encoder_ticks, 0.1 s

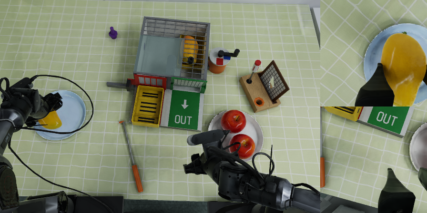R joints 71 65 -35 -29 49 73, 149 -119 116, 41 12 -91, 28 -96 0, 43. L joints 9 83 -45 13 39 -40, 281 384 77, 23 21 -95, 66 -75 -1, 61. Camera -6 0 850, 38 2 -92, 4 -100 0
2851,2791,1652,1714,2607,2874,43,2147,2997,1540,2195,2490,1588,61

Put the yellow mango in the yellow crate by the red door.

2851,2791,1652,1714,2607,2874,42,2063,2994,1467,2172,2555,1593,51
